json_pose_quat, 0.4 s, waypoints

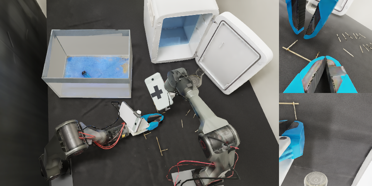R 348 -145 29, 7 11 -99, 91 40 11, 13. L 261 -132 19, 47 -80 -38, -69 -60 40, 0. Camera 20 -30 968, 36 1 -93, 7 -100 1
{"right": {"position": [0.348, -0.145, 0.029], "rotation": [0.001, 0.543, 0.837, 0.064], "gripper": 0.013}, "left": {"position": [0.261, -0.132, 0.019], "rotation": [0.375, 0.794, -0.243, 0.413], "gripper": 0.000}}

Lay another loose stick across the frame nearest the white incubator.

{"right": {"position": [0.324, -0.255, 0.033], "rotation": [0.013, 0.361, 0.932, 0.007], "gripper": 0.014}}
